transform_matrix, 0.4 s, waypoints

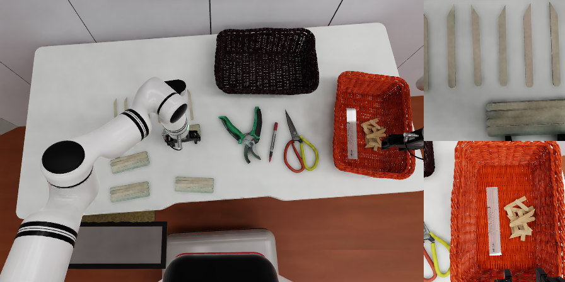R 313 -446 160, 9 -1 -100, -15 -99 0, 35. L 396 83 14, 5 0 -100, 9 -100 0, 61. Camera 146 -5 853, 28 1 -96, -5 -100 -2
right matrix: 0.985 -0.149 0.089 0.313 -0.148 -0.989 -0.011 -0.446 0.090 -0.002 -0.996 0.160; gripper: 0.035
left matrix: 0.995 0.087 0.053 0.396 0.087 -0.996 0.002 0.083 0.053 0.002 -0.999 0.014; gripper: 0.061

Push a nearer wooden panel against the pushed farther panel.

right matrix: 0.985 -0.148 0.090 0.314 -0.148 -0.989 -0.011 -0.446 0.091 -0.002 -0.996 0.160; gripper: 0.034
left matrix: 0.999 0.032 0.036 0.339 0.032 -0.999 0.000 0.074 0.036 0.002 -0.999 0.040; gripper: 0.062
